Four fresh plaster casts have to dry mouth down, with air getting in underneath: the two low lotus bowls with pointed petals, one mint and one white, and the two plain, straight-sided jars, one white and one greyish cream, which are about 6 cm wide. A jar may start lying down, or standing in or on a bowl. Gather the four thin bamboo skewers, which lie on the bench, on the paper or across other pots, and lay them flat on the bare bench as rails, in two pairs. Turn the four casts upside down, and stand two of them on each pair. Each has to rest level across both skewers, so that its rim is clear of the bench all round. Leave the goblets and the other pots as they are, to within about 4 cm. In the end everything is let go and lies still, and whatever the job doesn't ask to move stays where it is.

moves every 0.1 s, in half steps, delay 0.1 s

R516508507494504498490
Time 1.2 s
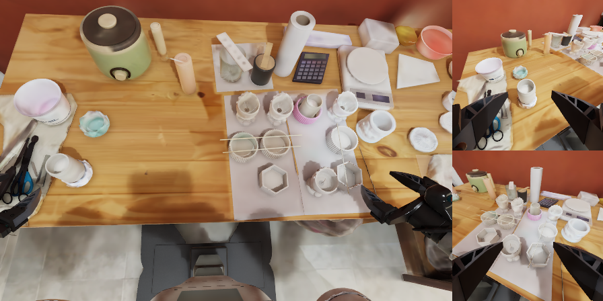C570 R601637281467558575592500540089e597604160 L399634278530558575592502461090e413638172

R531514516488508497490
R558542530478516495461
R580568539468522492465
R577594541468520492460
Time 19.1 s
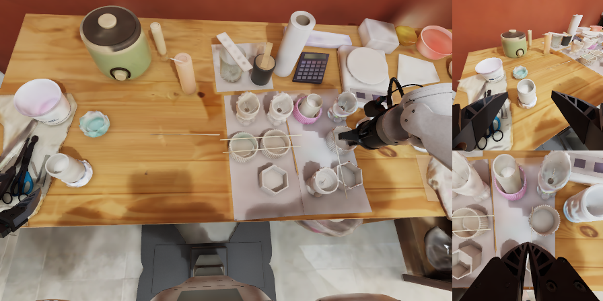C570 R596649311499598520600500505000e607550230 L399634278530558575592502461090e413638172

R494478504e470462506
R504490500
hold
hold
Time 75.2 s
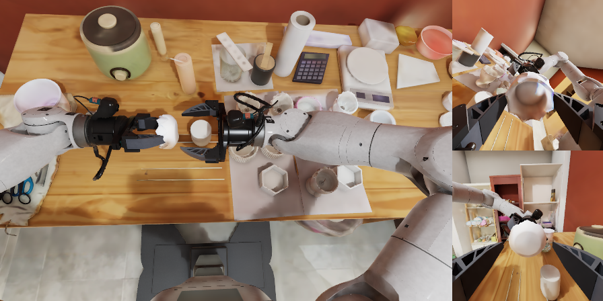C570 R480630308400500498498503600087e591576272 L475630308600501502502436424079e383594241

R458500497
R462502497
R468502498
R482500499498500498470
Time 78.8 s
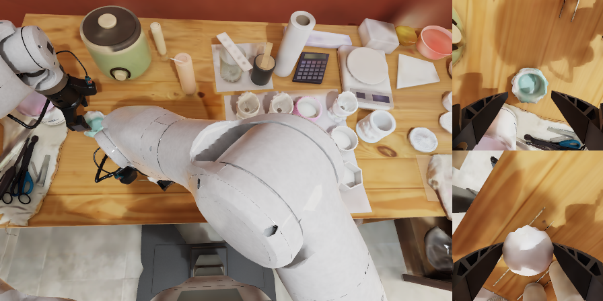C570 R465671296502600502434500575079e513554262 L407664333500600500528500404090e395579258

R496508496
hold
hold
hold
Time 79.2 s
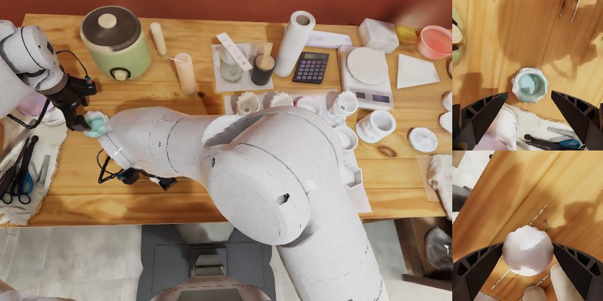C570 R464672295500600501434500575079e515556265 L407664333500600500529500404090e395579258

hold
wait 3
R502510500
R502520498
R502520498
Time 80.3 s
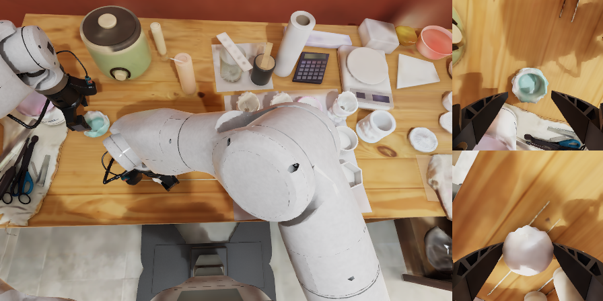C570 R465676296501600501435500576079e518561270 L407664333500600500528500404090e395579258

R496506494
R496506494
R496506494
R496506494
R496506494
R496506494
R496506494
R496506494498498500514
R496504494498498500512
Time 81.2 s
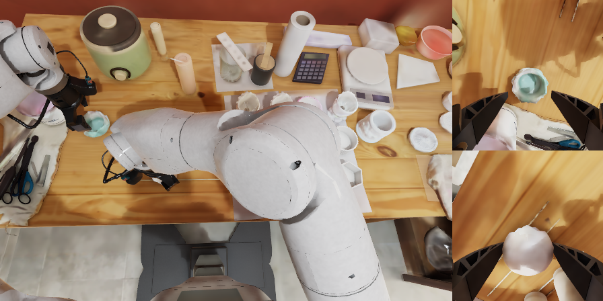C570 R465676296501600501435500576080e519561271 L407664333500600500528500404090e395579258

R496504494500498500509
R498502496e511510511
Re511510513
R498500496
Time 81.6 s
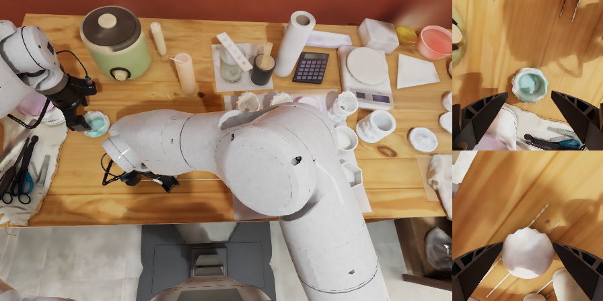C570 R464677295501600501434500575089e519562272 L407664333500600500528500404090e395579258

hold
hold
hold
hold
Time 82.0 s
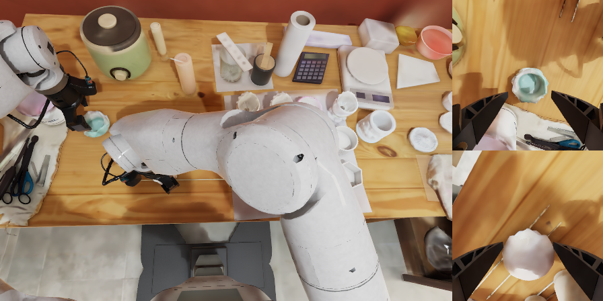C570 R464677295501600501434500575089e520563272 L407664333500600500528500404090e395579258

hold
hold
hold
L502512500500508500500
L504522498500514500500
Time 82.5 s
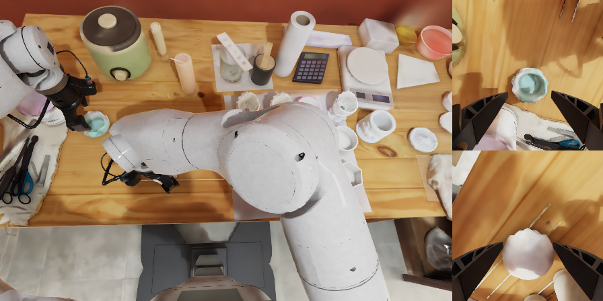C570 R464677295501600501434500575089e520563272 L407665334500600501526501404090e395579258

L504534494498512500500
L502540494498510500500
L500540496
L498536498
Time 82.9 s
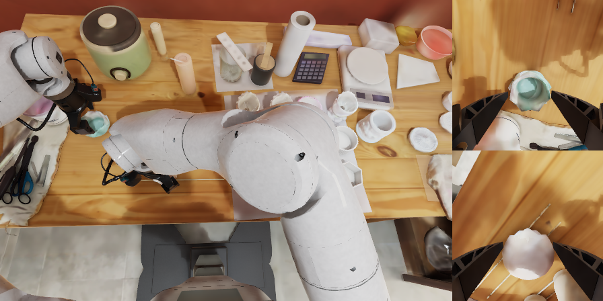C570 R464677295501600501434500575089e520563272 L408672333500600501519501402090e395581259

L498532498
L500528498
L500516498498500500474
L500506498500500500474
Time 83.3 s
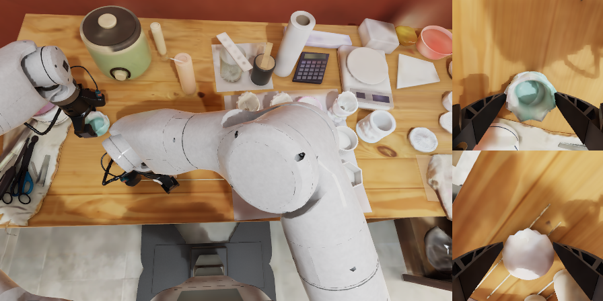C570 R464677295501600501434500575089e520563272 L408676333500600500519500402086e396583260

L500502498500498500479
L500502498500498500479
L500502498500500500479
hold
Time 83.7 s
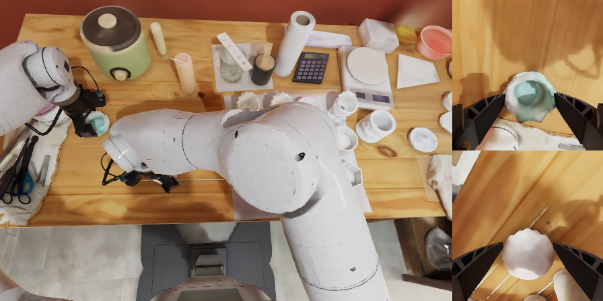C570 R464677295501600501434500575089e520562272 L408676333499600500520501402086e395583260

R500482500 L500484498
R500464500 L500466498
R502438504500502506500 L502436500500498496490
R504422506497504510500e556464506 L506416500500498494490
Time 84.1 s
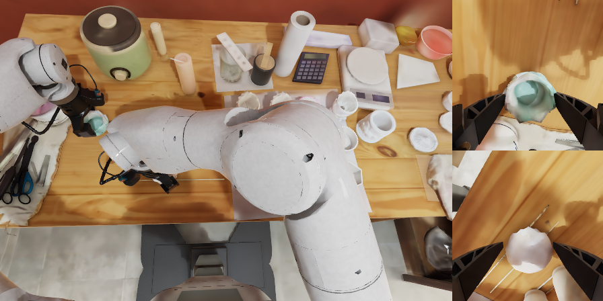C570 R465671294500600500434500575089e526560273 L408671332500600499519499402086e395581259

R517428513488512531500e613472526 L539422491496492470490
R527442516480520553500 L570434477490486447490
R543448523476526557500 L570446469486482441490
R541450519476524557500 L572454467486482441490
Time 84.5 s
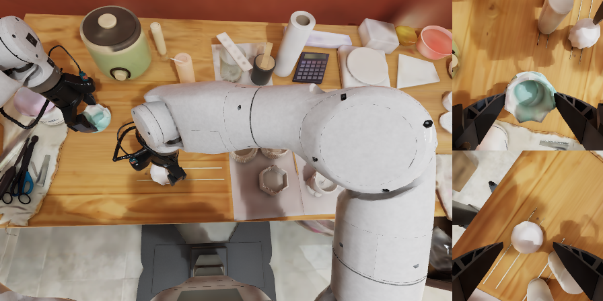C570 R469658298469594490445491583089e549557276 L421656327532594493524485404086e392580255

R541454517476524557500 L575456465486482439490
R541456517474524556500 L575456463484482439490
R541456519474524556500e620544478 L573458463484482439490
R543456521476524557500e606546471 L575458461484482439490
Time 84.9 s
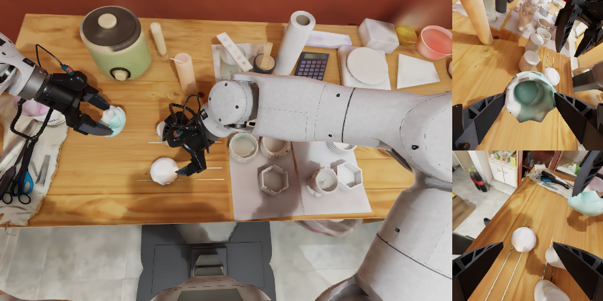C570 R476647301430570483464487592089e578564274 L438646320572569491524463410086e387586249

R545458523476524555500 L573460461484482441490
R543458521476526557500 L573458461482484439490
R543458521476524557500 L573458459482484439490
R543458521474524556500e548548473 L573460459484484439490
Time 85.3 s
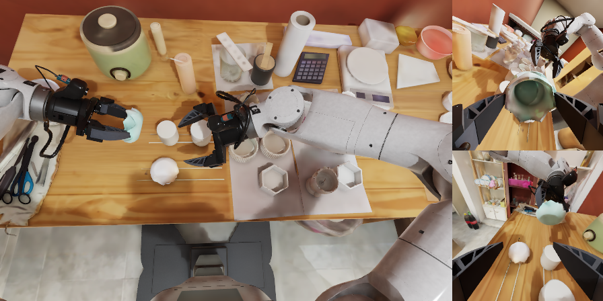C570 R484637304406532487484493598089e595575269 L455636313596529496514444418086e383592242

R527460522477522551500e523534488 L583468463485488449490
R515470519479520545500 L592476470487490461490
R487486509488510525500 L575484481493496480490e500528494
R466500502498502506500e466484526 L551496491498500494490e504524502
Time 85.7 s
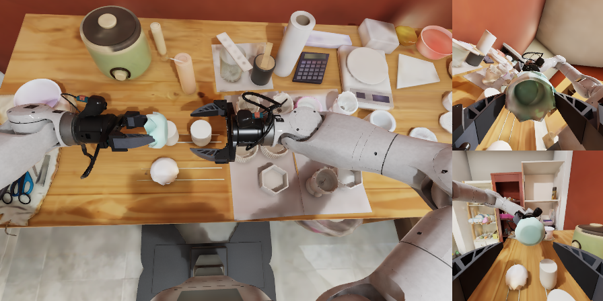C570 R487631308400501498498504600089e599582267 L472630308600502502503436423086e382597239

R470496500e468474522 L524500500
R492502497 L510500497
L500496500
R500496504 L500494500
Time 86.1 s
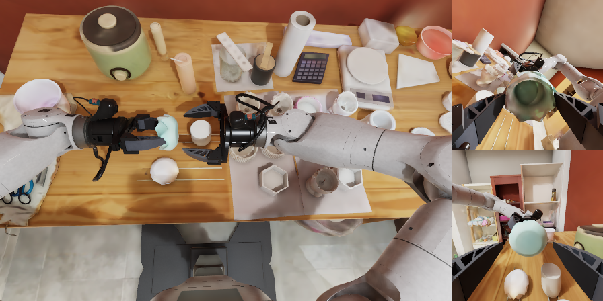C570 R483631308400500497497504600089e596581269 L475631308600501502502436423086e382599239

R500496504 L500496502
R500496502 L500496502
hold
hold
hold
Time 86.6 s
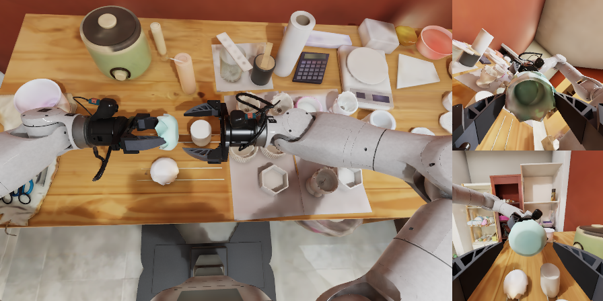C570 R483630308400500498498503600089e595580270 L475630308600501502502436423086e382599239

hold
R484498501
R466494500
R458496497
R458500495e458480523
R460504495e458478523
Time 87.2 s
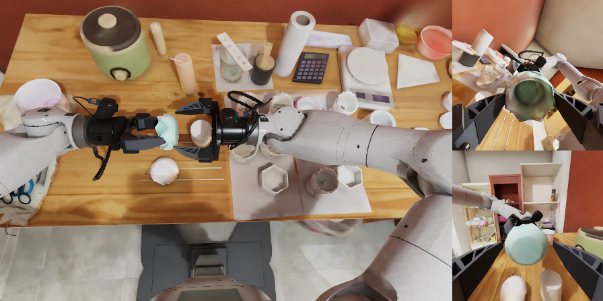C570 R476629308400499498498504600089e591579273 L475630308600501502502436423086e382599239

R464506496
R482502499500500498474
R496500500500500500474
R500500500500500500479
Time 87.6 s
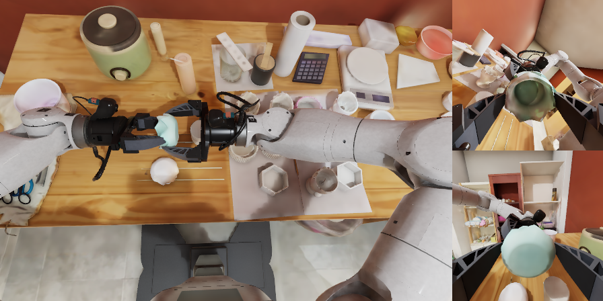C570 R471630308400500498498503600085e587577275 L474630308600500502502436423086e382599239

R500500500500500500479
R500500500500500500479
hold
L500500500500500500514
L500500500500500500506
hold
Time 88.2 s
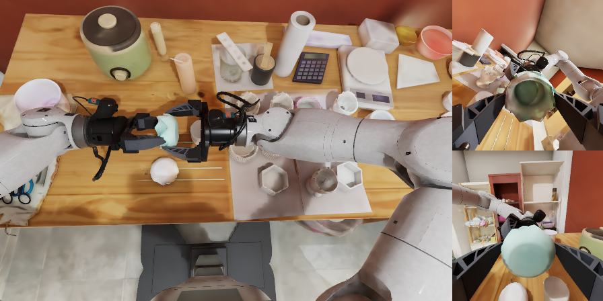C570 R471630308400501498498503600085e587577275 L474630308600500502502436423089e382599239

hold
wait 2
R510500501 L484500499
R520500501 L466500498
R528506500502498494490 L432502501
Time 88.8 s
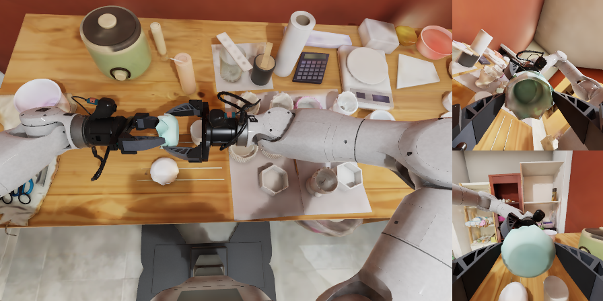C570 R473630308400500498498503600085e587576274 L472630307600500502501436423090e382599238

R528512496505496486490 L408504502
R523526490510492469490e491444489 L422504505500490502500
R519540485513486453490e473424490 L446504504500484502500
R515544481518484445490 L474502500498490502500
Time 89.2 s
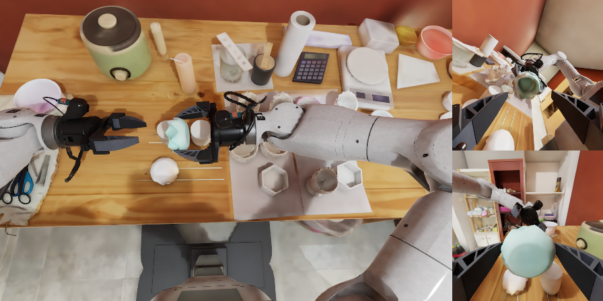C570 R478636306403522493492499600085e586568272 L457630308600500507505436423090e380598234

R517546481520484443490 L492502499
R517546479518482443490
R517548481518482443490
R517548481518482443490
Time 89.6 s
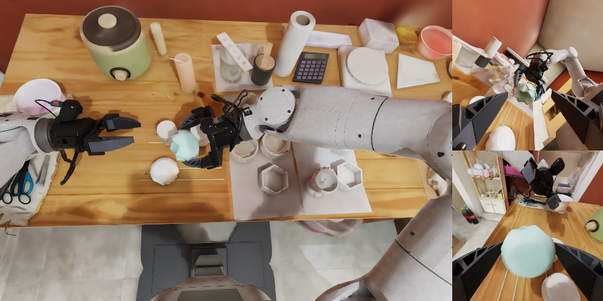C570 R482646303422561488478492597085e575554270 L456630307600501508507435424090e380597232

R519548481518482443490
R519548481518482443490
R519548481518482441490e385456480
R517546479518480441490e377466476
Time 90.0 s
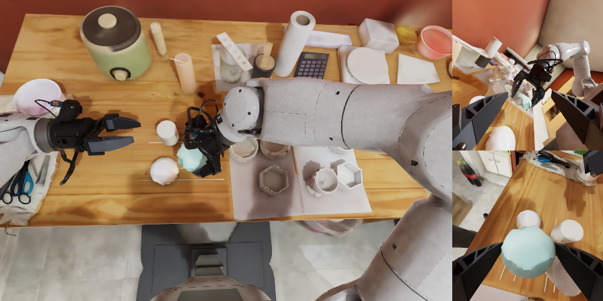C570 R487657299456589490464492593085e557545267 L456630307600501508507435424090e380597231

R519546481518480441490
R517548485518482445490
R515550485518482447490
R509546491510488469490
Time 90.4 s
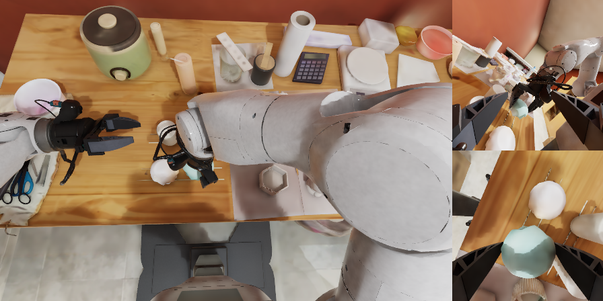C570 R491667296496600499451499587085e536542264 L456630307600501508507435424090e379597231

R500542496503494490490
R504524502e510520525
R504510500e517510517
hold
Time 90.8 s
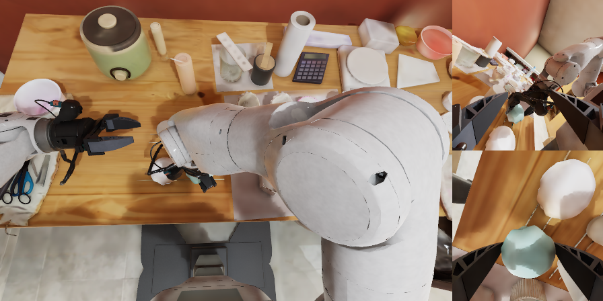C570 R492672296501600501448500586085e530546265 L456630307600501508507435424090e379597231

hold
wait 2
R500510498
R500518498
R500520498
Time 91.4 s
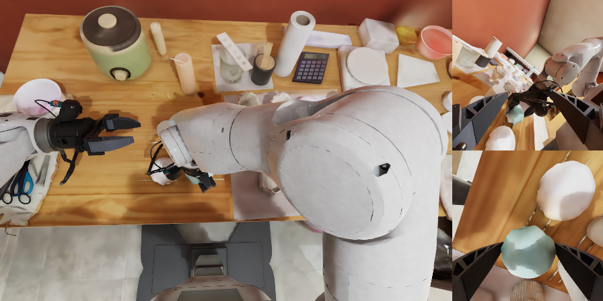C570 R491674295500600500448500586085e531547267 L456630307600501508507435424090e379597231

R502516500e519518521
R504512502e524518524
R498510498
R498506500
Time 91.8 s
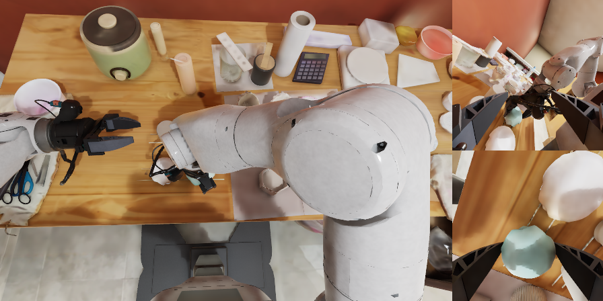C570 R492676295501600500448500586085e533550269 L456630307600501508507435424090e379597231

hold
hold
hold
R500502500500500502514
R500502500500500502506
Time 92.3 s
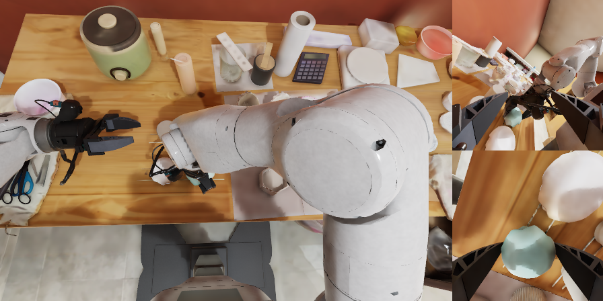C570 R491676296500600500449500586085e533550270 L456630307600501508507435424090e379597231

hold
hold
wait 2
R500484500
R500470500
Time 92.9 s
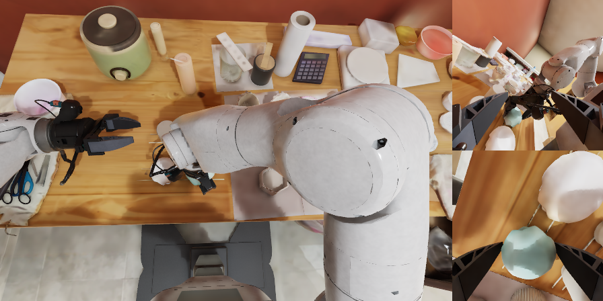C570 R492676295500600500448500586089e534549269 L456630307600501508507435424090e379597231

R500446504
R502430502
R532424502501500508500
R564426498501500516500
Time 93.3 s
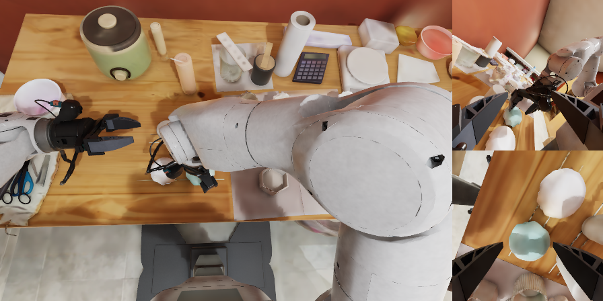C570 R494664295498600500447499585089e542542264 L456630307600501508507435424090e379597231

R592430498501504520500
R601432495500504524500
R605432495500502524500
R605432495500502524500
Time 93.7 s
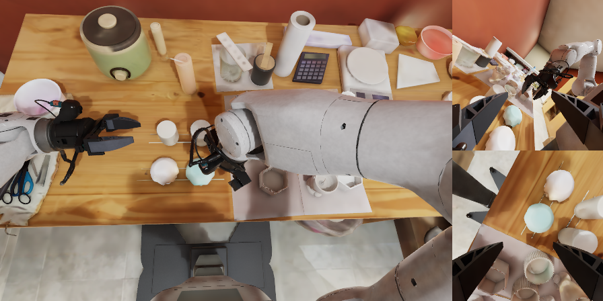C570 R513650293482598499448491585089e565534252 L456630307600501508507435424090e379597231

R595438494500504524500
R588442496501504522500
R562458498501504516500
R538472501501504510500
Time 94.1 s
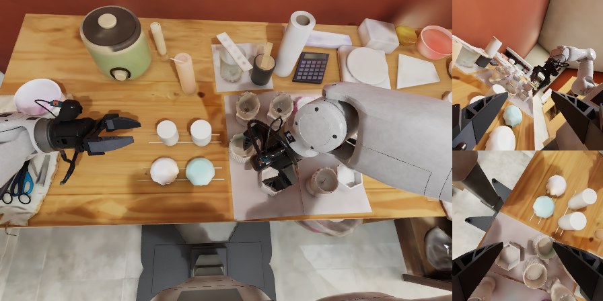C570 R531639292468595499451484586089e585534239 L456630307600501508507435424090e379597231

R518486499
R506494502
R500496502
R500496502
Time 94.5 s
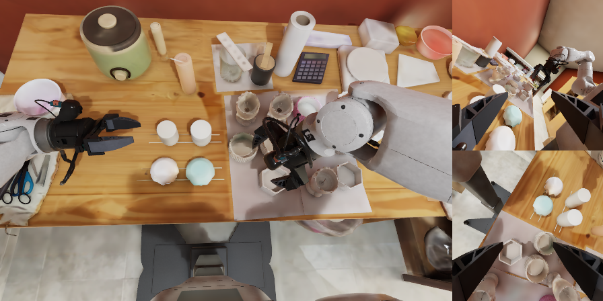C570 R533638292466594499452483586089e589535235 L456630307600501508507435424090e379597231

R500496502
R500496502
hold
hold
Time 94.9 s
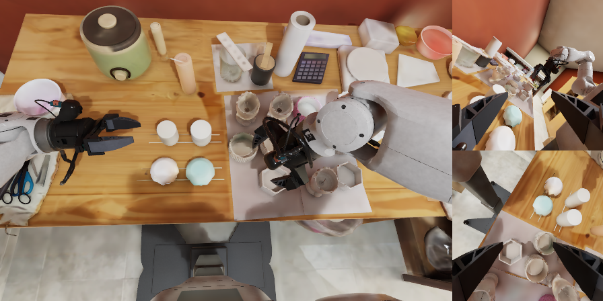C570 R533638292466594500452483586089e589535235 L456630307600501508507435424090e379597231

hold
hold
hold
hold
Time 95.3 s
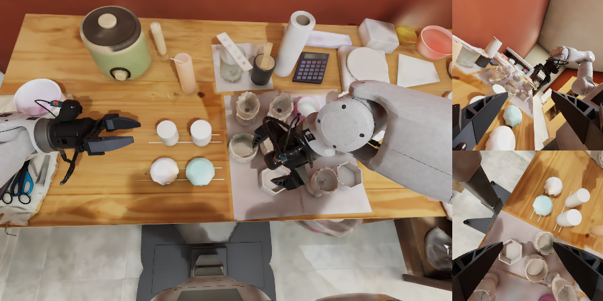C570 R533638292466594500452483586089e589535235 L456630307600501508507435424090e379597231

hold
hold
hold
hold
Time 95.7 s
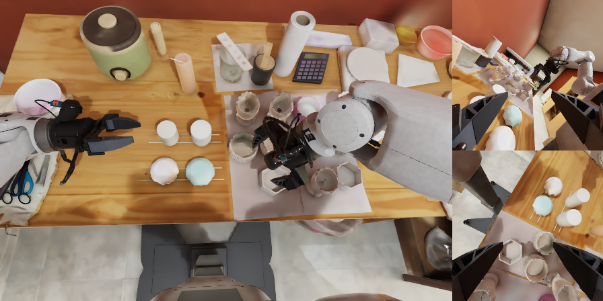C570 R533638292466594500452483586089e589535235 L456630307600501508507435424090e379597231

done
